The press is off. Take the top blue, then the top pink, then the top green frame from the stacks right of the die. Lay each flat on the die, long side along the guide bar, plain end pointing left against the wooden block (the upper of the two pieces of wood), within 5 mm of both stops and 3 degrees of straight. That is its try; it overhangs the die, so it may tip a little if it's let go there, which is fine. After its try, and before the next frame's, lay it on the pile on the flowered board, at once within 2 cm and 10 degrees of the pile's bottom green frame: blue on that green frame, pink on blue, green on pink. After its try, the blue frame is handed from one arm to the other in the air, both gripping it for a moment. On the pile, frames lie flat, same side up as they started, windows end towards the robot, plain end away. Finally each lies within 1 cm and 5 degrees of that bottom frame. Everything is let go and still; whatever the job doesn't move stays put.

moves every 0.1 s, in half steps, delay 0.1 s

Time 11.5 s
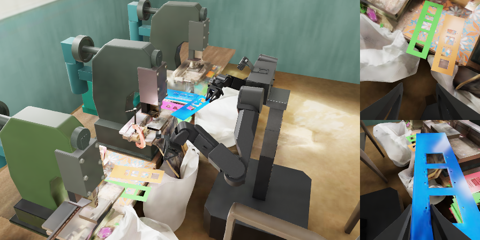C535 R535757670446551433422501563027e628760728 L477756539447585493489501599047e556735494

R452498476496486501490
R455504479497486497490
R453506471499482498490
R444498470498484501490
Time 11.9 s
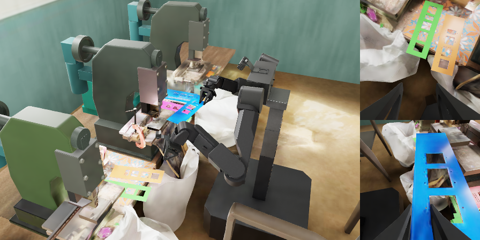C535 R527759666454551427416501554027e615761728 L477756539447585493489501599047e556735494

R455498472496486501490
R464504479497488499490
R466500483497490499490
R478494487498494501490
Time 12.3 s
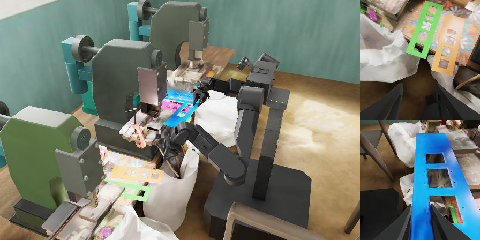C535 R517760661462551422410501544027e601761726 L477756539447585493489501599047e556735494

R483494489498494501490
R484496487498492501490
R480494486498494501490
R482492487
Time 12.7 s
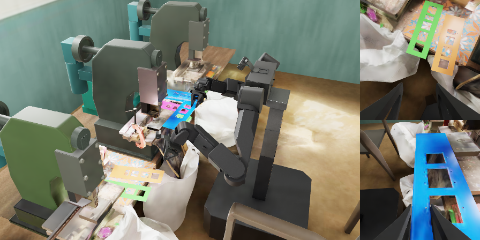C535 R514760659465551421409501541027e596760726 L477756539447585493489501599047e556735494

R486494486499494503490
R484496487501492502490
R482494487
R488492492
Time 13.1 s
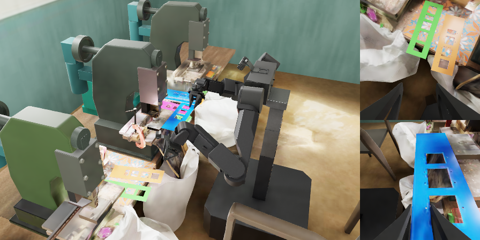C535 R512761658468551420407501538027e592760725 L477756539447585493489501599047e556735494

R495492493
R496492495
R498492494
R498492494
R498492494
R498492494
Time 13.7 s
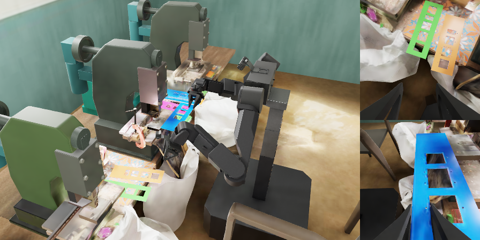C535 R511760657468551420407501538027e591759725 L477756539447585493489501599047e556735494

R499494496
R499496498
hold
hold
